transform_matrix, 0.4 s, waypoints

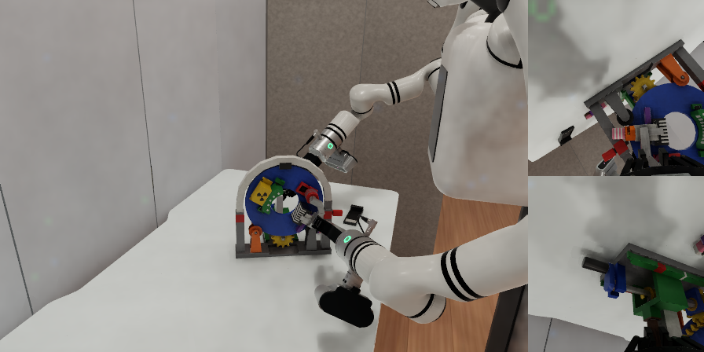R 397 -132 93, 48 63 -61, -79 61 1, 12. L 253 26 121, 51 -84 -21, 78 35 51, 20. Camera 117 763 515, 32 -88 -37, -94 -34 0
right matrix: -0.376 -0.793 0.480 0.397 -0.475 0.609 0.635 -0.132 -0.796 0.010 -0.606 0.093; gripper: 0.012
left matrix: 0.359 0.785 0.505 0.253 0.423 0.346 -0.838 0.026 -0.832 0.514 -0.208 0.121; gripper: 0.020

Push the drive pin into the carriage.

right matrix: -0.383 -0.792 0.475 0.396 -0.476 0.610 0.633 -0.132 -0.791 0.017 -0.611 0.090; gripper: 0.027
left matrix: 0.358 0.784 0.507 0.253 0.424 0.347 -0.837 0.026 -0.832 0.514 -0.208 0.121; gripper: 0.019
